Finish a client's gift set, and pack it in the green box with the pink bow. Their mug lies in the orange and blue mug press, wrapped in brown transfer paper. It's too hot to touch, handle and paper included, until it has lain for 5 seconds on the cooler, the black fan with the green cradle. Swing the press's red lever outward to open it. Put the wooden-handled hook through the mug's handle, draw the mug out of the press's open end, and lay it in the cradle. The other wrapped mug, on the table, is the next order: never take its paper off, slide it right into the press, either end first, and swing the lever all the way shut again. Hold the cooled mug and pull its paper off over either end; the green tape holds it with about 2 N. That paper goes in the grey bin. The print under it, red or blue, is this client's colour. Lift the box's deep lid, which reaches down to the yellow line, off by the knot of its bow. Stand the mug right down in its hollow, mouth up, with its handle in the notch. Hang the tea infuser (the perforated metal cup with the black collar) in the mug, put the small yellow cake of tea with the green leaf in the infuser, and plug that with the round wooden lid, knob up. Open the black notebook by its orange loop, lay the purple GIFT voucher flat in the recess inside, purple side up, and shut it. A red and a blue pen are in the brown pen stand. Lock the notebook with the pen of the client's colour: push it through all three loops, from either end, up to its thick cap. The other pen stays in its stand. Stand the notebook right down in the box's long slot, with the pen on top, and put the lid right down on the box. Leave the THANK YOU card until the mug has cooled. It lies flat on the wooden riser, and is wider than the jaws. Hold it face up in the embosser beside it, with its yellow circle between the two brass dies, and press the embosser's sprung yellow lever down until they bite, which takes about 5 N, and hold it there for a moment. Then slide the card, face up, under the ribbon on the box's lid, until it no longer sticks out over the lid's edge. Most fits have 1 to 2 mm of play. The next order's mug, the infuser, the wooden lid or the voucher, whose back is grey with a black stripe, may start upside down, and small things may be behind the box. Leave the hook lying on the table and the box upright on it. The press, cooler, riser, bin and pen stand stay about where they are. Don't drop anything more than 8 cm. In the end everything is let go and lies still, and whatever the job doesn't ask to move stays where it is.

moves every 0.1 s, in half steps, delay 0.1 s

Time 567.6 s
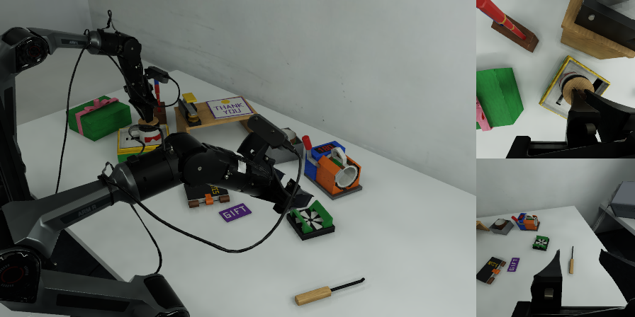C532 R523616414570556544554499416072 L432657550511599510568500426015

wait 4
L501500501
hold
L501500501
hold
hold
L501502501
L501504501
L501506501
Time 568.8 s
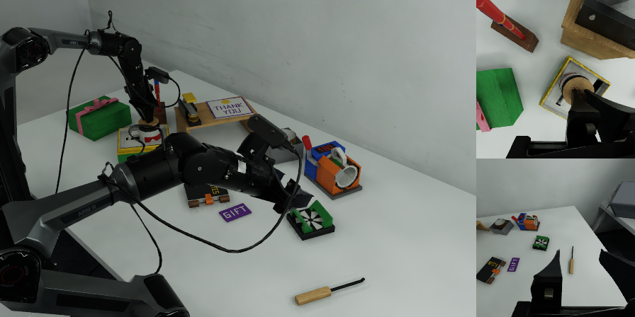C532 R523616414570556544554499416072 L432658550511599510568500426015

L501506501
L500508500
L499510499
L499512499
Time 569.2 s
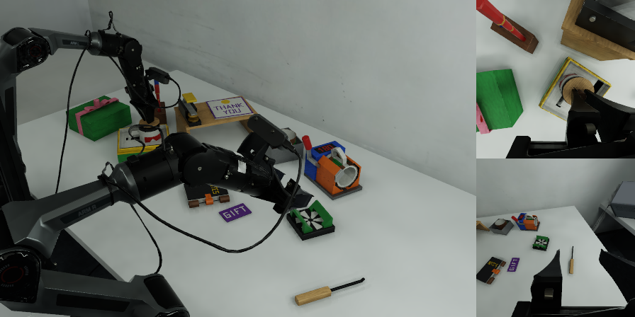C532 R523616414570556544554499416072 L432658551512599511568500426015

L499512499
L497512497
L497512497
L497512497
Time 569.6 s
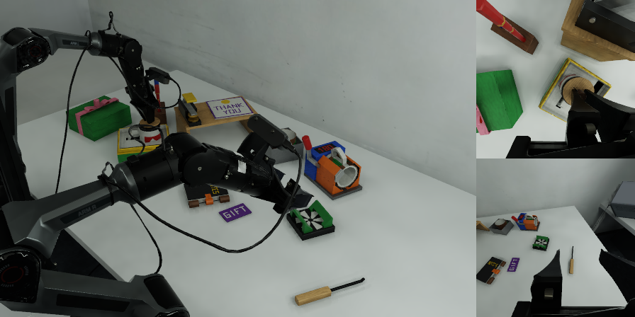C532 R523616414570556544554499416072 L432658551513599511568500427015

L497510497
L497510497
L497510497
L497510497
L497510497
L497510497
L497508497
L497510497
L497510497
L497508497
L496508496
L496508496
L494508494
